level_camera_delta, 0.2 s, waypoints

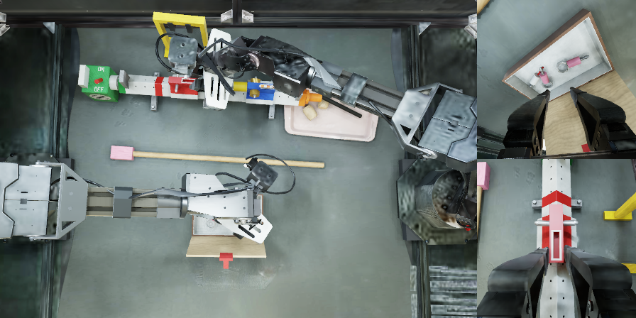R -88 787 248, -60 80 3, 8 1 100, 14. L -17 832 -47, -12 98 -14, 81 2 -58, 29. Camera 897, 1 99 10, 100 -1 0

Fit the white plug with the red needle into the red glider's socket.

R500500500500500500486 L482507496512454509501
